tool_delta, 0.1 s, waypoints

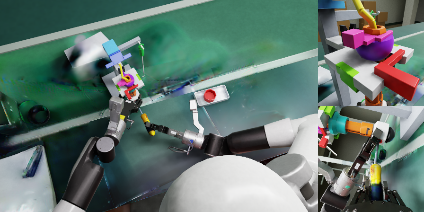R -35 955 245, -95 2 32, 8 98 18, 27. L -106 938 360, 28 33 90, 95 -1 -30, 52. Camera 1059, 0 95 32, 100 0 0

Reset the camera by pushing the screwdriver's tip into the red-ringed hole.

R485497484500500500473 L500500500499499500459
